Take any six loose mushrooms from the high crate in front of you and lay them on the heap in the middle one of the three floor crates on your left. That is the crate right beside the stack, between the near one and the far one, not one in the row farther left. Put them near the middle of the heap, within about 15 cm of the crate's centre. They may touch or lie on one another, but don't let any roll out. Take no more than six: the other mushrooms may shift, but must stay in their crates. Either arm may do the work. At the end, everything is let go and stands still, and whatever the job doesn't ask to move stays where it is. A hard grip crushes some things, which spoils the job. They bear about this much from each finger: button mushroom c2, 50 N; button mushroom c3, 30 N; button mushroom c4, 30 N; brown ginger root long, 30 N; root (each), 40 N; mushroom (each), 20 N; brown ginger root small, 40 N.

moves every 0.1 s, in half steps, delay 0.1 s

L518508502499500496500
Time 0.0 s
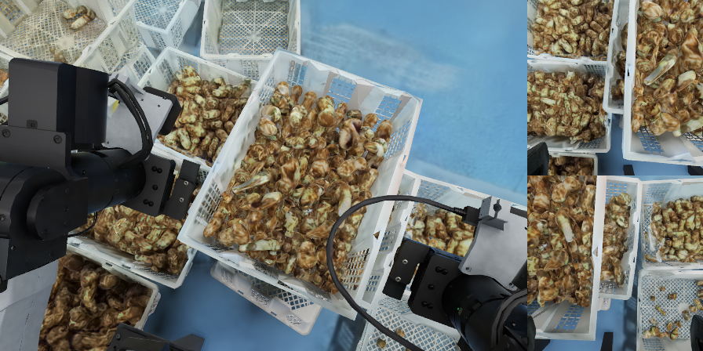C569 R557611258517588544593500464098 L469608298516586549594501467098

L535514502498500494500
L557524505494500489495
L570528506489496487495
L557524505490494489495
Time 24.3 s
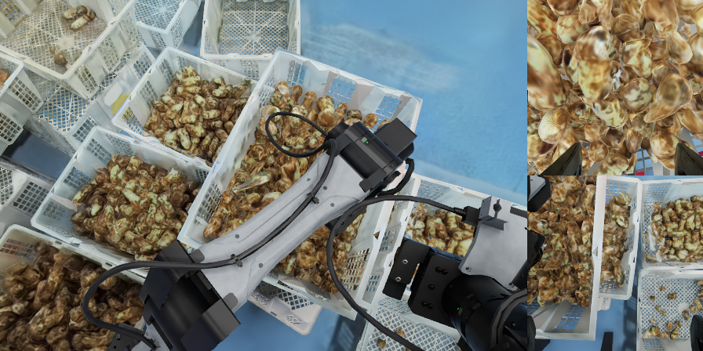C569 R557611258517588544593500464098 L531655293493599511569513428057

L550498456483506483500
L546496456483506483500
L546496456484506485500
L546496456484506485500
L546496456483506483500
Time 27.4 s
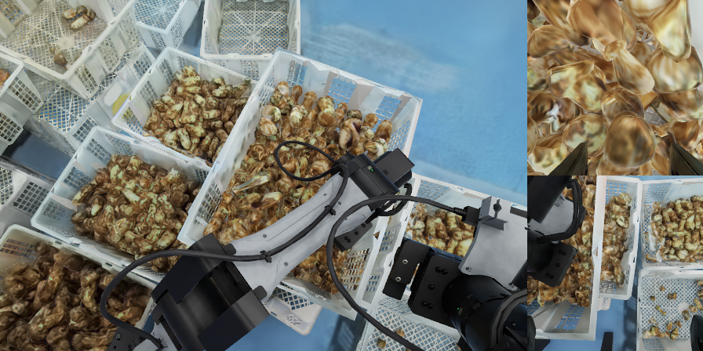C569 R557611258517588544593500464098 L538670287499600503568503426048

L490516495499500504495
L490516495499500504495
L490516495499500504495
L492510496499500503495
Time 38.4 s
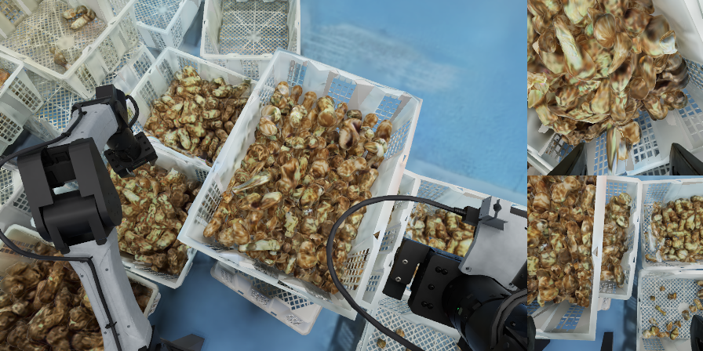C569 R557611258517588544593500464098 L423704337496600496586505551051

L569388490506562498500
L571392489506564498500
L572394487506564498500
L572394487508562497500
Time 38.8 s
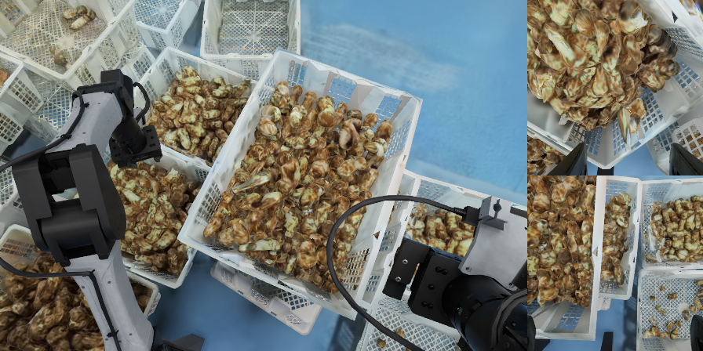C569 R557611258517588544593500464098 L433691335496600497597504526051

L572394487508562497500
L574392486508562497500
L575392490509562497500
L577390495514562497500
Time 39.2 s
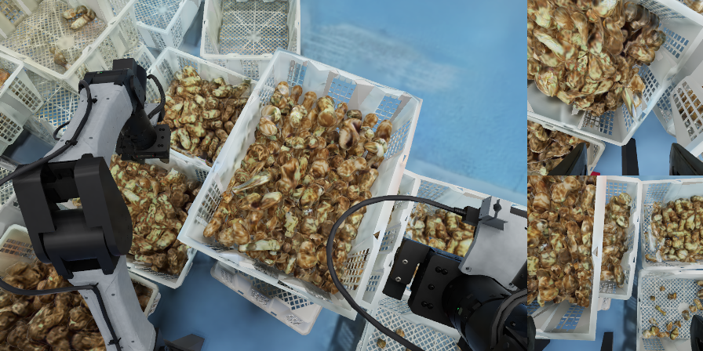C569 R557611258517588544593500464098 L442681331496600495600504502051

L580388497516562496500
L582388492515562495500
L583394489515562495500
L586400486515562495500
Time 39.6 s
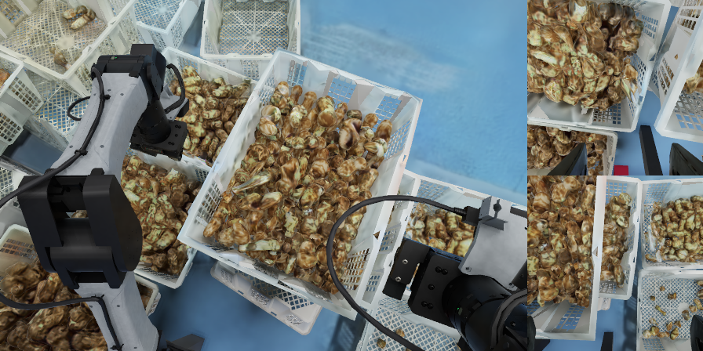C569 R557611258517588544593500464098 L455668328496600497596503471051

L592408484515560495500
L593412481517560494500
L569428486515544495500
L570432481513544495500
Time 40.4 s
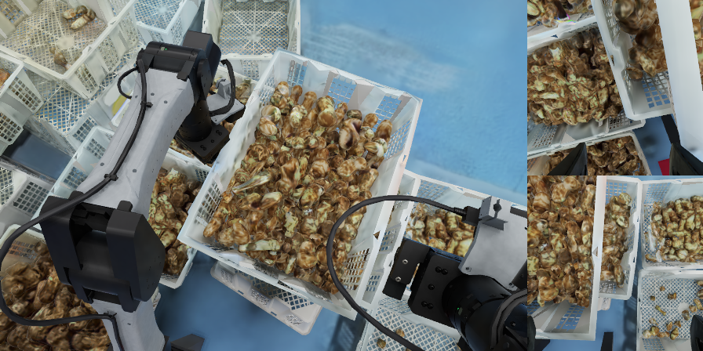C569 R557611258517588544593500464098 L476657323497600503575504434051

L571448474510538492500
L580454473510536492500
L583458470508534493500
L588460468507534491500
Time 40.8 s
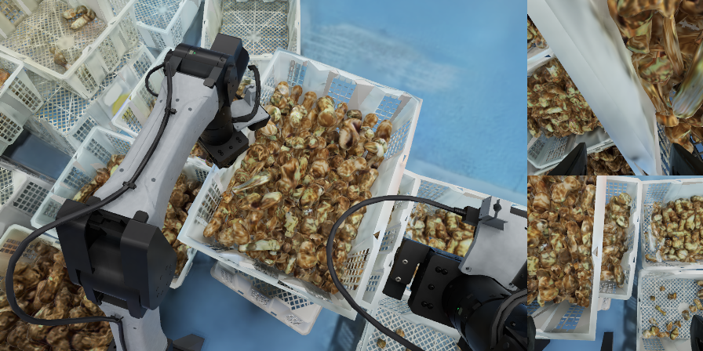C569 R557611258517588544593500464098 L488655319498600504562504421051

L567462474507526491500
L555470476504518492500
L553476476502514493500
L553480476502512493500
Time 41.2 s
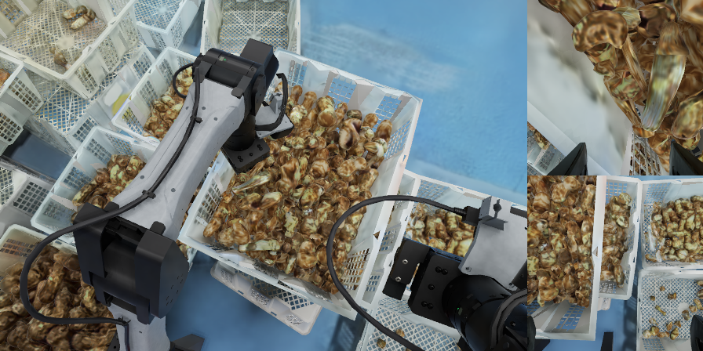C569 R557611258517588544593500464098 L496654316499600505554505416051

L553486476500510494500
L545490477498506494500
L534490483498504494500
L530498483496504495500
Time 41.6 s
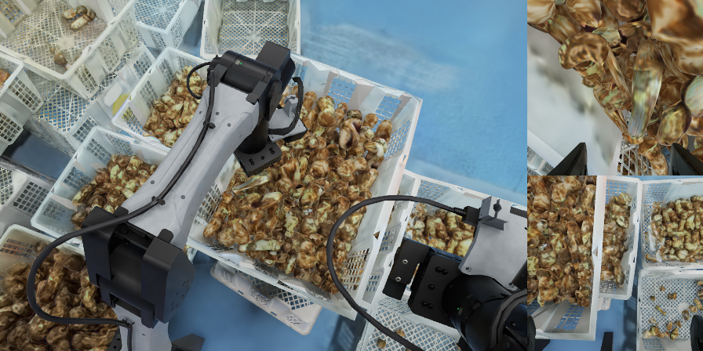C569 R557611258517588544593500464098 L501653315499600506552506414051

L528504483496504495500
L530508483494504496500
L531510480495504498500
L529514481495504498500
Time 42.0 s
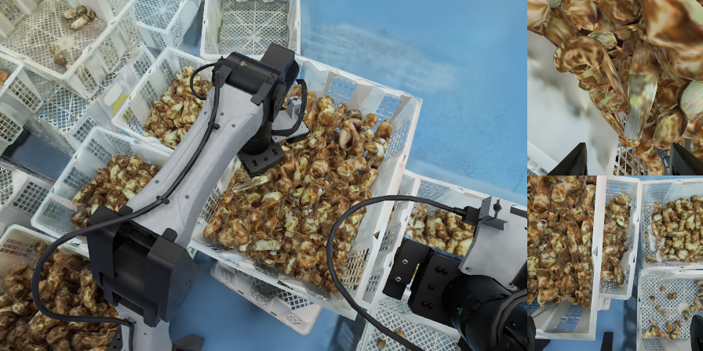C569 R557611258517588544593500464098 L502655314499600505552505415051

L525508482496504495500
L521504482496504495500
L518504481495506498500
L516506479495506498500
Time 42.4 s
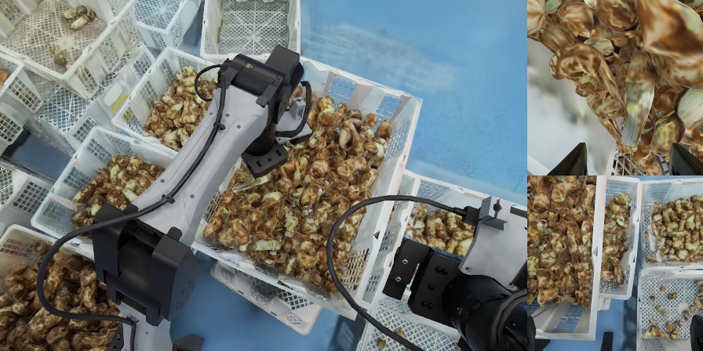C569 R557611258517588544593500464098 L503655315499600506552505415051

L516504479495506498500
L516504479495506498500
L515502482495504498500
L509500488
L505500492
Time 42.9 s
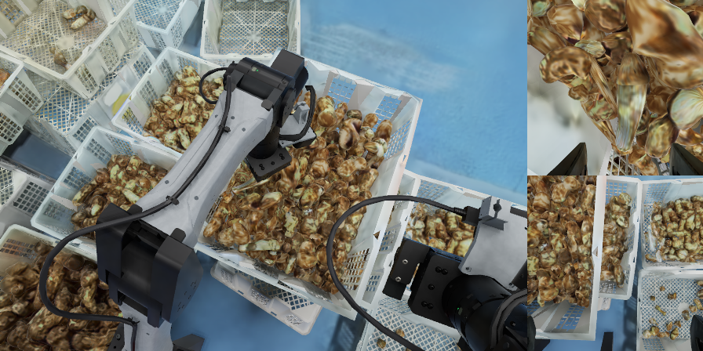C569 R557611258517588544593500464098 L504656313499600505550505414051

L504500492
L502498495
L502498495
L502496499
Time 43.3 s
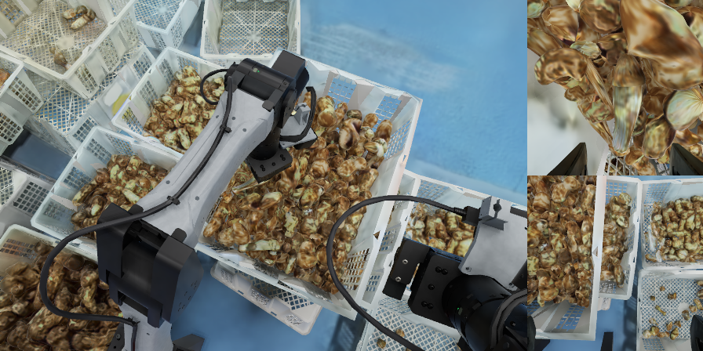C569 R557611258517588544593500464098 L505656313499600504550504414051

hold
hold
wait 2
L499512503
L499528504
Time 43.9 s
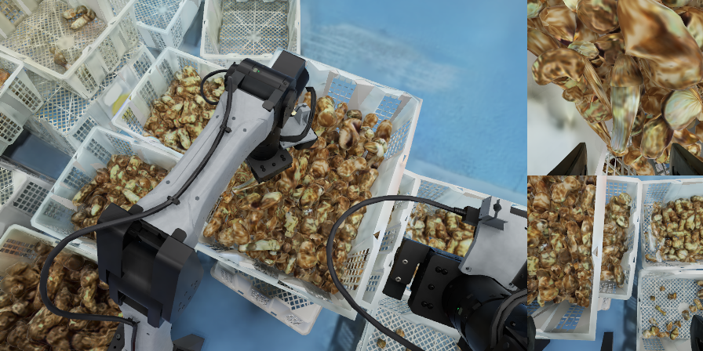C569 R557611258517588544593500464098 L505656312500600503550503414051

L497548503
L496552506498500501500
L495544504
L495540504
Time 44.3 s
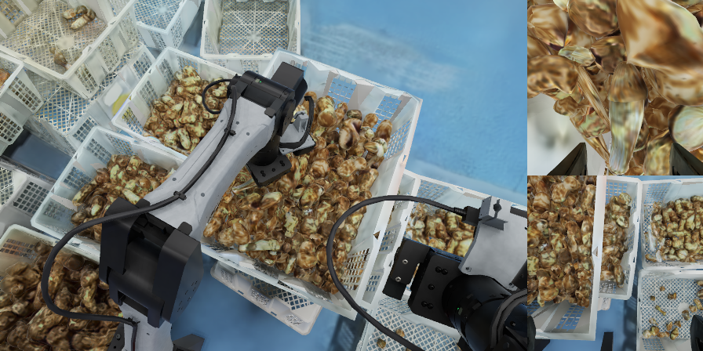C569 R557611258517588544593500464098 L505663312499600503550503414051

L495540504
L494536502
L495532504
L494530502
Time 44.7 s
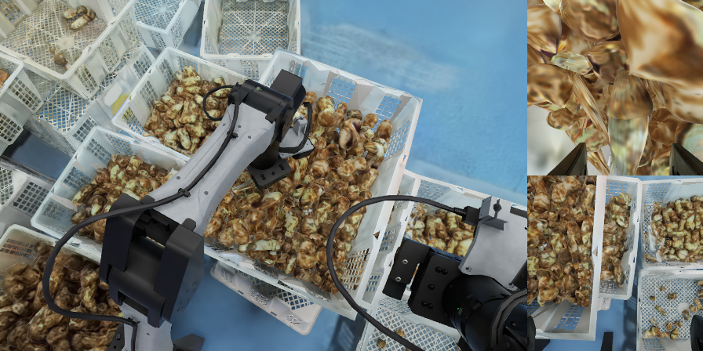C569 R557611258517588544593500464098 L505667312500600503550503414051

L494530502
L494532502
L494532502
L494526502
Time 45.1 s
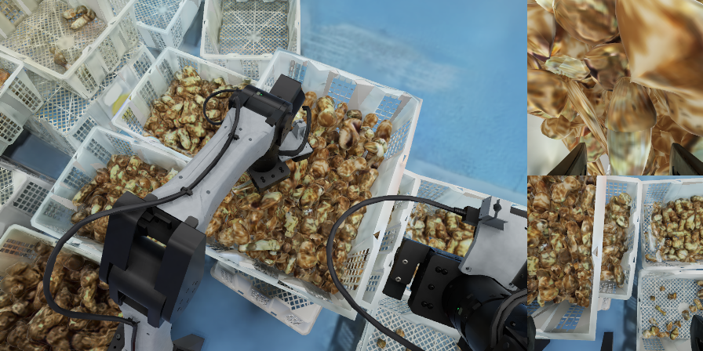C569 R557611258517588544593500464098 L505670312500600503550503414051

L494522502496500501495
L495518504496500501495
L495518504496500501495
L497516503496500501495
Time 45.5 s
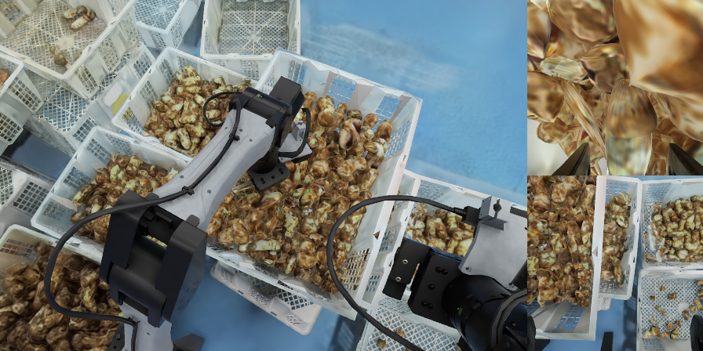C569 R557611258517588544593500464098 L505671312500600503550502414046

L497514503498500501495
L498510505498502501495
L499506503500502500495
L497504503500500500495
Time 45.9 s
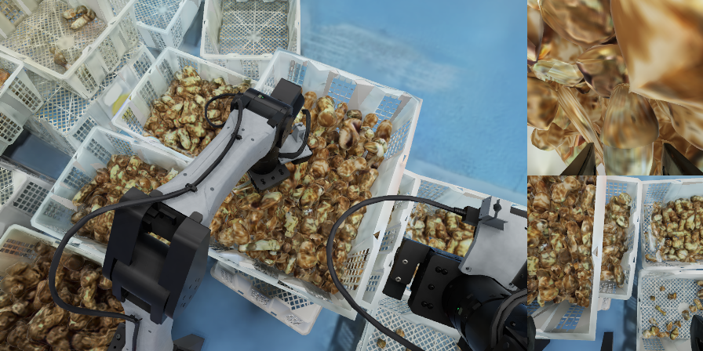C569 R557611258517588544593500464098 L505673312499600501550501413039

L497500503500500500495
L499500503500500500495
L497500503500500500495
L499500503500500500495
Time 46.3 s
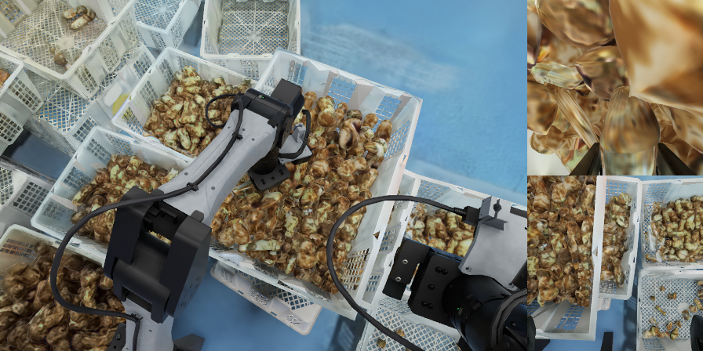C569 R557611258517588544593500464098 L505673312499600501549502413032

L499498503500500500495
L499498503500498500495
L499498503502498499495
L499498503502498499495
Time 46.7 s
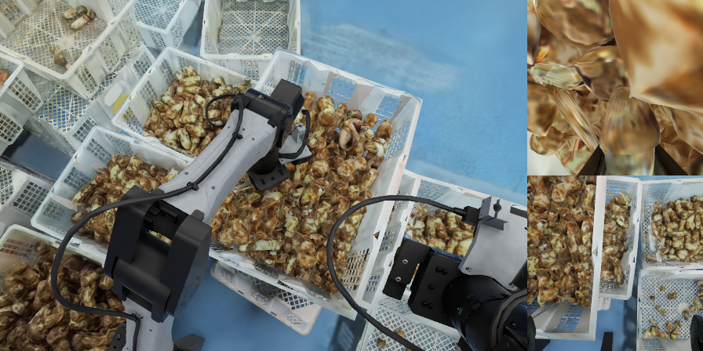C569 R557611258517588544593500464098 L505673312499600501549501413027

L499498503502500499495
L498498501501500502495
L498498501501500502508
hold
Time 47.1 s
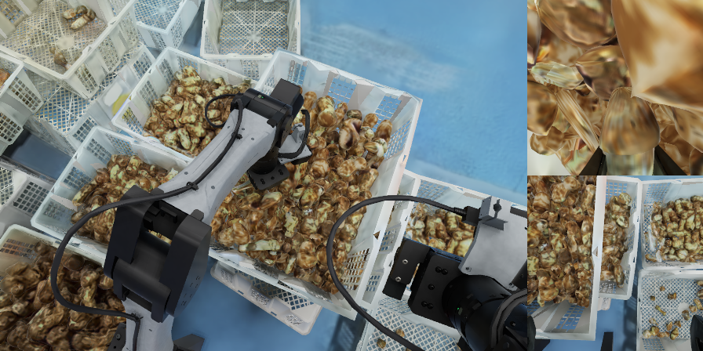C569 R557611258517588544593500464098 L505673312499600501549501413026

hold
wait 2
L501480502502500499500
L501464502
L502434506509500497500
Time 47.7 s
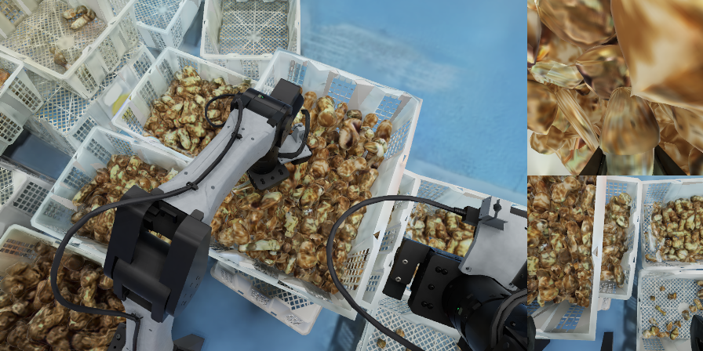C569 R557611258517588544593500464098 L505672312499600501549501413026

L503410508514500493500
L489382510518498491500
L478350516524496489500
L455370529524494489500
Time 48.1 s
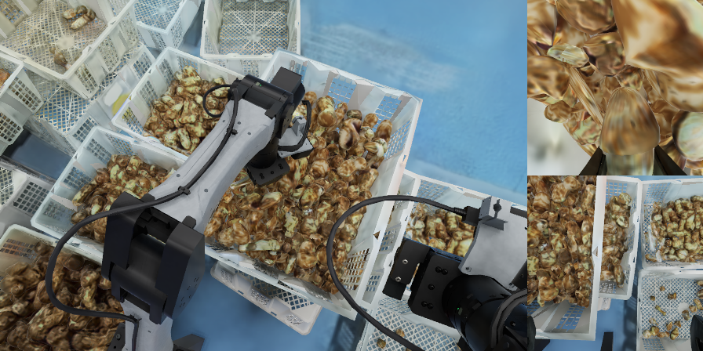C569 R557611258517588544593500464098 L503660312500600502551502414026

L436406534521494492500
L429444526511496496500
L425468523508496499500
L427474522508498499500
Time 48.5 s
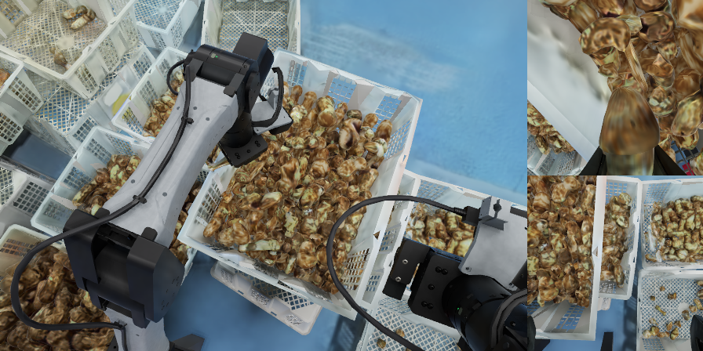C569 R557611258517588544593500464098 L493652318502600507556505417026

L425478521506498500500
L425490521506496500500
L427500520504496501500
L428510520503496501500
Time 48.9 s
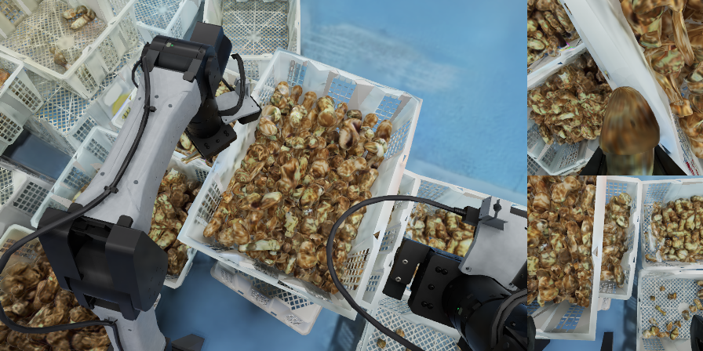C569 R557611258517588544593500464098 L478651324501600509561506421026

L431528514496498501500
L433544514492498503500
L436556512488498502500
L442570510486496503500
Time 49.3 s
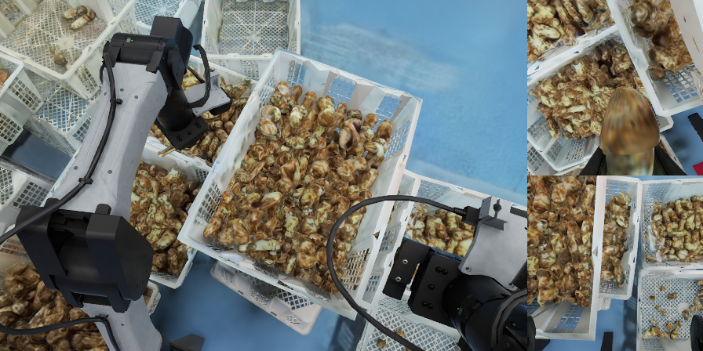C569 R557611258517588544593500464098 L466655328500600508565506424026

L444574510488496502500
L446572509488496502500
L449574506490494502500
L451578507492494501500
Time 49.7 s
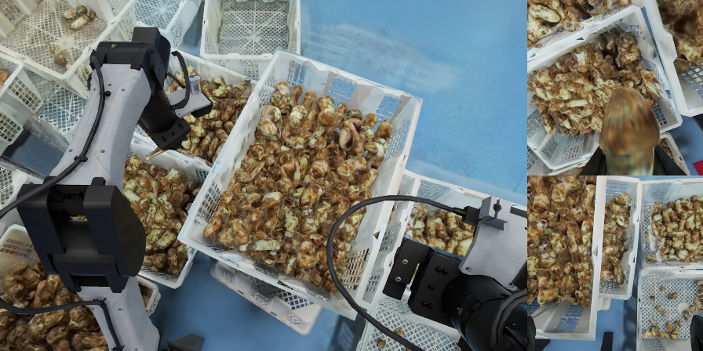C569 R557611258517588544593500464098 L456666332500600505568504427026

L455578504492494501500
L458582500492494501500
L460586500492494501500
L463586497491494499500
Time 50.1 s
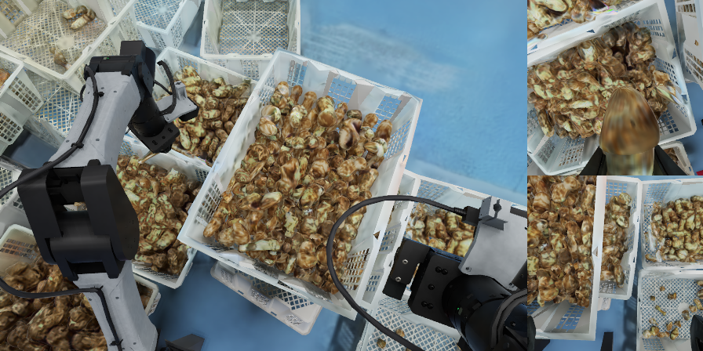C569 R557611258517588544593500464098 L449677335499600505572504431026

L464588496491494499500
L464590496494494500500
L466588495494494500500
L468588493491494499500
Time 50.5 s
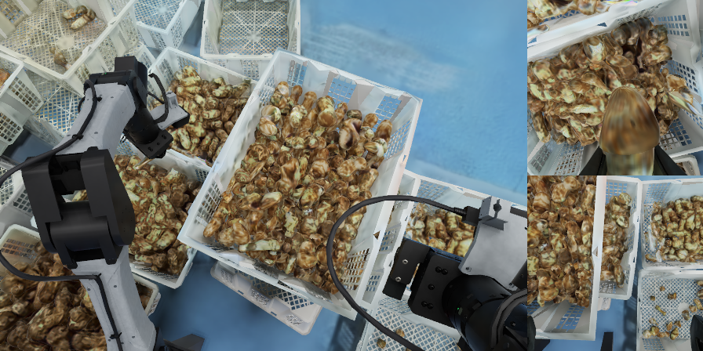C569 R557611258517588544593500464098 L442690338499600504576503435026

L469590492493492498500
L470590494494492500500
L471588491494492500500
L473592491494492500500
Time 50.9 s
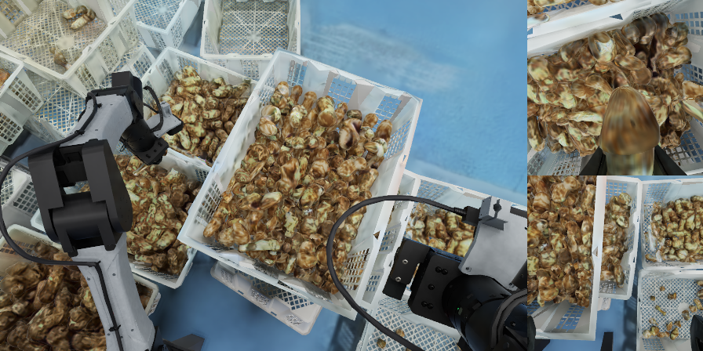C569 R557611258517588544593500464098 L436704339499600504579503438026

L474590492493490498500
L478590491493492498500
L478588497496492499500
L477580508500492500500
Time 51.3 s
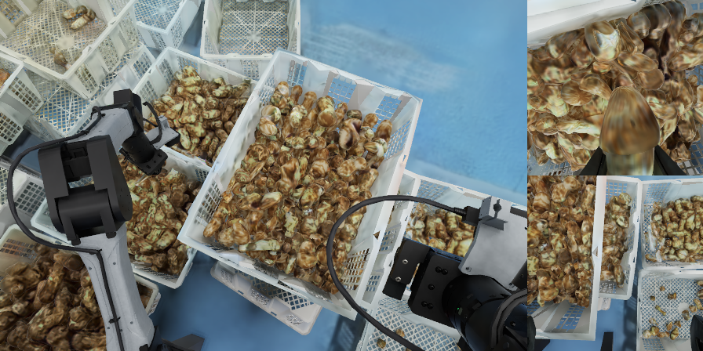C569 R557611258517588544593500464098 L432720338500600500581500441026

L481576511503494501500
L484576510
L489572506
L493550505
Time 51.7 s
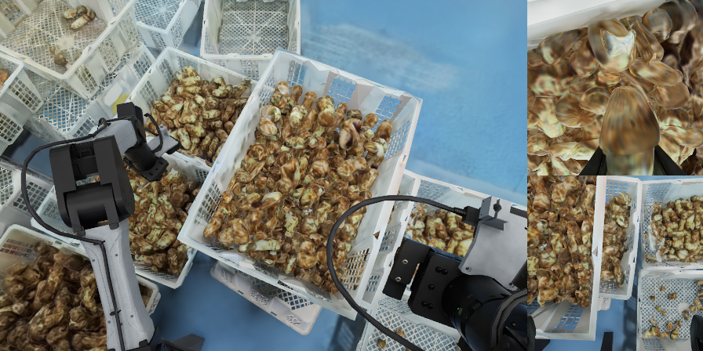C569 R557611258517588544593500464098 L429733339500600501582501443026

L496540506
L495532510
L495534510
L497534503
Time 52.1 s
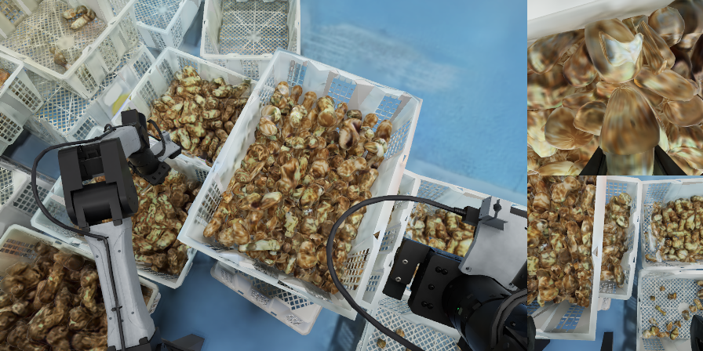C569 R557611258517588544593500464098 L429738339500600501582501443026

L498530501
L497518503
L498514505
L496516506
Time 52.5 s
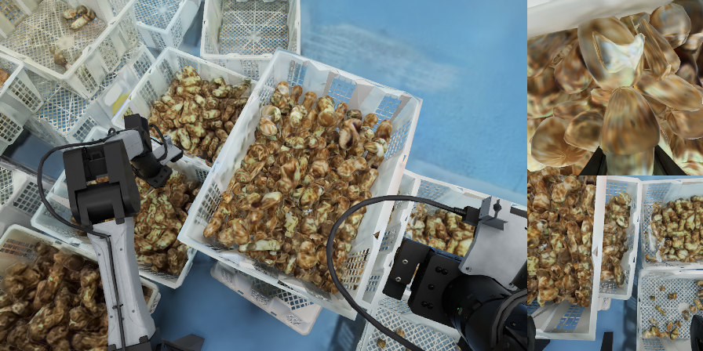C569 R557611258517588544593500464098 L429742339500600500582501443026

L498520505
L498524501
L498518501
L497512503500498500518
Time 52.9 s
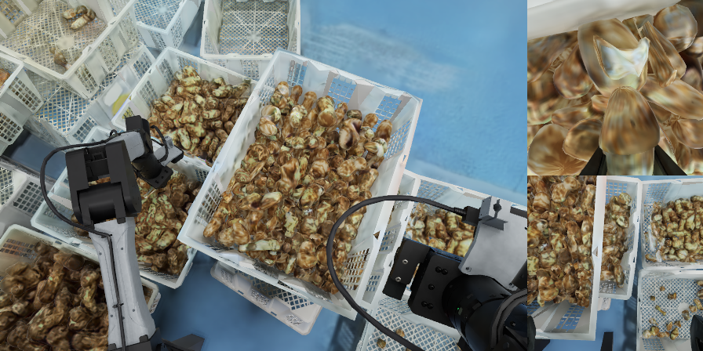C569 R557611258517588544593500464098 L429745338500600500582500443026

L498504505501498502518
L498504505501498502510
L498504501
L498504501
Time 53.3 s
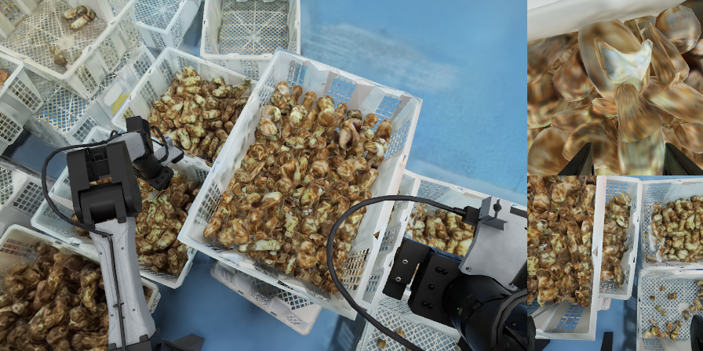C569 R557611258517588544593500464098 L429745339500600501582501443043

hold
hold
hold
hold
